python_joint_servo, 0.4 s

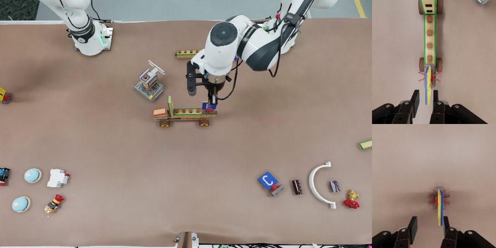R joints -17 7 -33 -135 5 140 -51, 328 -916 139, -1 -1 -100, -2 -100 1, 43. L joints -23 12 -22 -109 7 121 41, 449 118 237, 0 -1 -100, -100 -2 0, 24. Camera 861 37 1038, -35 -2 -94, -1 100 -2
right.servo_j([-0.289, 0.114, -0.584, -2.349, 0.090, 2.437, -0.898])
right.gripper.move(0.043)
left.servo_j([-0.400, 0.217, -0.390, -1.907, 0.114, 2.114, 0.718])
left.gripper.move(0.024)

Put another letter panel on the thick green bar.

right.servo_j([-0.314, 0.177, -0.579, -2.297, 0.152, 2.442, -0.948])
right.gripper.move(0.042)
